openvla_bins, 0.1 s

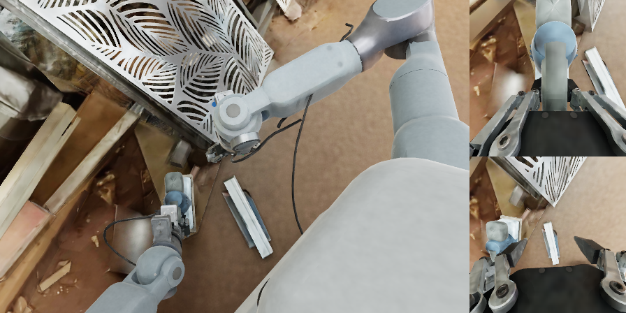R -6 0 967, -3 25 97, 95 -28 11, 94. L -170 177 1039, -4 -22 98, 100 -10 2, 34. Camera 1186, 0 -32 -95

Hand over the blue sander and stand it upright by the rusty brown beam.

131 126 128 128 128 128 238 121 131 127 127 127 126 0
